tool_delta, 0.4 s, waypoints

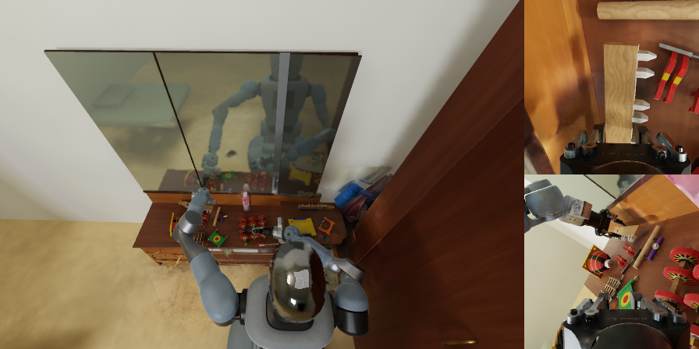R -103 1205 600, -93 28 22, 35 81 47, 29. L -464 1275 816, -37 87 32, -16 28 -95, 39. Camera 1340, 0 75 66, 100 0 0

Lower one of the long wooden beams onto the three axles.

R500500500500500500501 L573534389532525515461
